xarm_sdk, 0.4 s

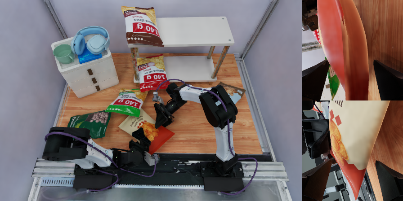R 196 -4 75, -49 76 -43, 31 -30 -90, 83. L 151 84 58, 77 -51 -39, -39 11 -91, 83. Camera -166 13 953, 51 2 -86, 2 -100 -2
right.set_servo_cartesian([196.1, -3.8, 75.2, -115.3, -5.0, 35.1])
right.set_gripper_position(850)
left.set_servo_cartesian([151.1, 83.9, 58.1, -113.2, -6.4, -120.6])
left.set_gripper_position(849)

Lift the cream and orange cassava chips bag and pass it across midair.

right.set_servo_cartesian([176.8, 1.8, 87.5, -112.2, -5.6, 33.6])
left.set_servo_cartesian([155.8, 67.1, 73.7, -107.2, -9.7, -121.2])
